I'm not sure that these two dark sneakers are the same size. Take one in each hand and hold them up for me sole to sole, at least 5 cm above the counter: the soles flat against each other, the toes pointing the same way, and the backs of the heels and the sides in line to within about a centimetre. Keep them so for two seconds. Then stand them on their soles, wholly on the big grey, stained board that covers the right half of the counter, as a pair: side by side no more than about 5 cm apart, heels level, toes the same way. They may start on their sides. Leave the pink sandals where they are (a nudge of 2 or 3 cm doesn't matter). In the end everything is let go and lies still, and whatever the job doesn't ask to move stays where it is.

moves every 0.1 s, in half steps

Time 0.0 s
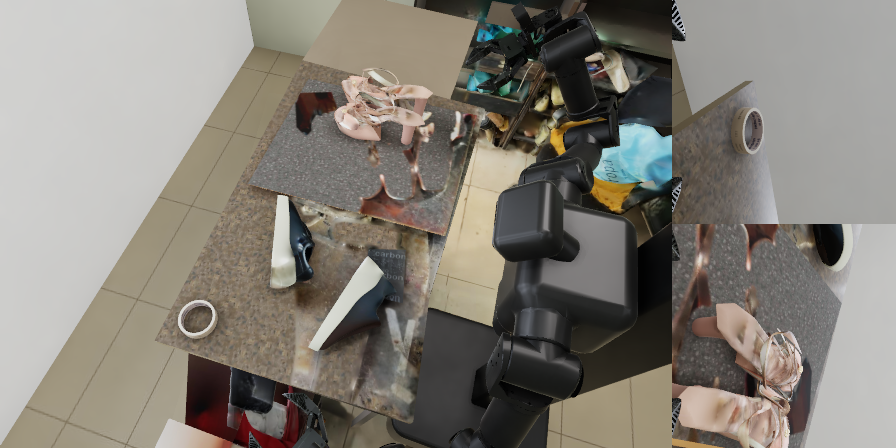C559 R589716499420558486482499598095e673727457 L457748284426524563565500576095e574770260

R492502492493506499500 L504492505504498494500
R485506485486514497500 L509484507508496488500
R478506479486512497500 L510478509509496490495
R477504477488510498500e505486502 L512480508508496492495
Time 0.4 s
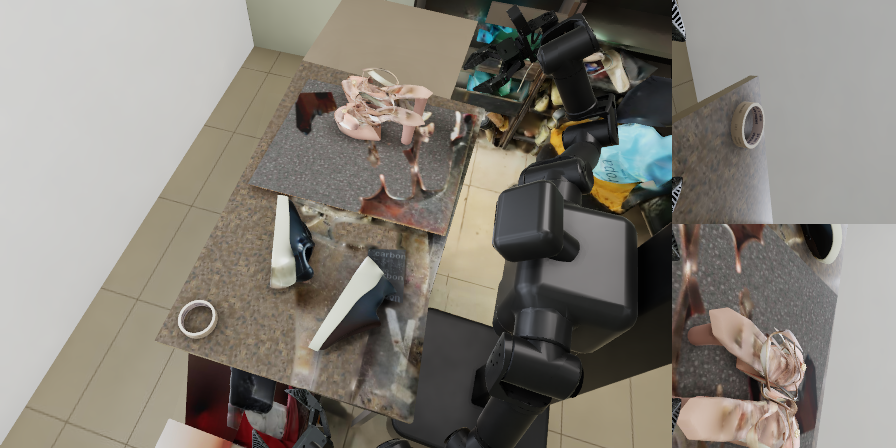C559 R585717496419558487491509599095e672727458 L459746286427526563563491577094e572769260

R478504479488510498500e505484502 L513484510508496492500
R485506480489512496500 L512486508505496491500
R482504479490510498500 L510486509505498491500
R478502479493506499500 L510486509506498493500
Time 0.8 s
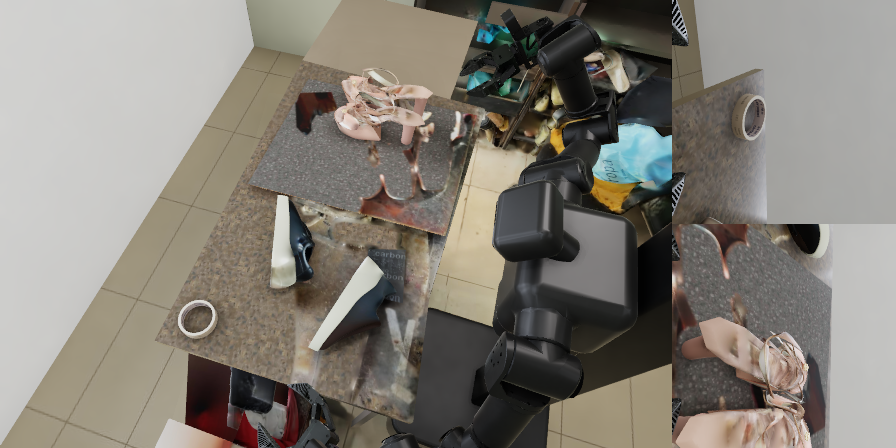C559 R582719492419558489499517599095e672725459 L461744288427528563560483578090e569769261

R478502479494506501500 L510488509507496495500
R483502481493508499500 L512490508505496496500
R487504484490510498500 L513490510504498494500
R485508485490510498500 L512490508506498493500
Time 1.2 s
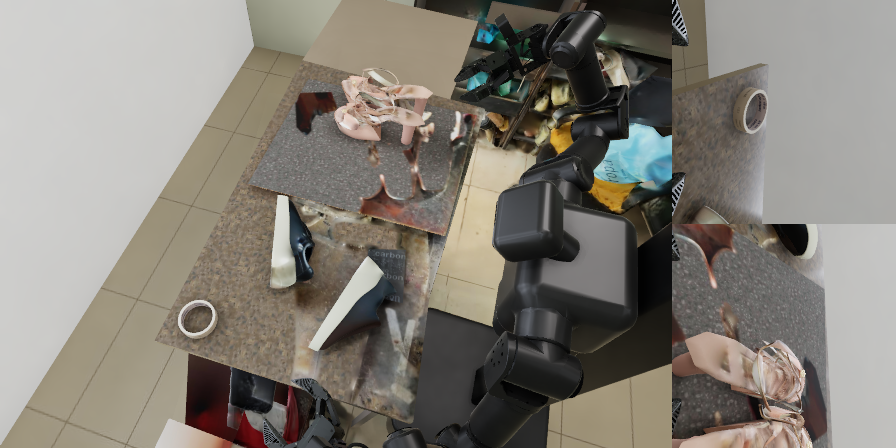C559 R577719488419557490504522597095e675719458 L464743290427530562558478578090e567769262

R484508483490508498500 L512490508506498493500
R487506484492506497500e510476498 L509492507505498496500
R486506487492506497500e513474494 L509492505503496497495
R485508485492508497500 L512498502503496492495e522478449
